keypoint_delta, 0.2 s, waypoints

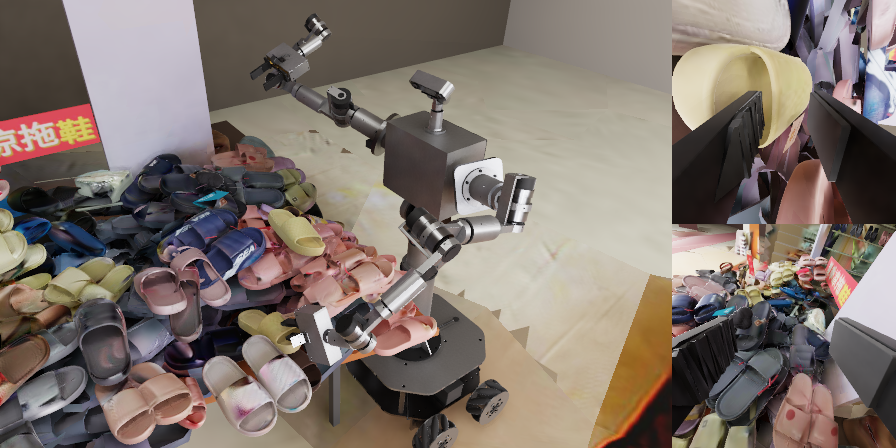R -263 605 1774, -76 37 -53, -63 -22 74, 72. L -125 1028 995, -65 47 59, -29 -88 38, 33. Camera 1197, 0 56 83, 100 0 0

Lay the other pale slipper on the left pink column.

R500500500500500500500500500 L497503504500504498497496501
